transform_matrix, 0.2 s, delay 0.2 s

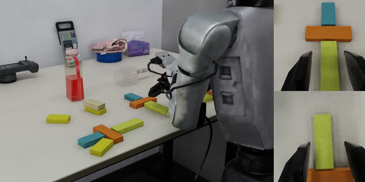R 240 -153 50, 0 56 -83, 100 -2 -1, 41. L 275 9 56, 78 4 -62, 4 -100 -1, 40. Camera -393 630 386, 73 -60 -34, -63 -77 0
right matrix: 0.023 1.000 0.004 0.240 0.829 -0.022 0.559 -0.153 0.559 -0.010 -0.829 0.050; gripper: 0.041
left matrix: 0.622 0.039 0.782 0.275 0.015 -0.999 0.038 0.009 0.783 -0.011 -0.622 0.056; gripper: 0.040

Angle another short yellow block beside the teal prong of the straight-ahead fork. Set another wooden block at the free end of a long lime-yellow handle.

right matrix: 0.392 0.883 0.257 0.258 0.720 -0.468 0.513 -0.200 0.573 -0.016 -0.819 0.072; gripper: 0.043
left matrix: 0.577 0.073 0.814 0.294 0.034 -0.997 0.066 0.056 0.816 -0.010 -0.578 0.074; gripper: 0.041
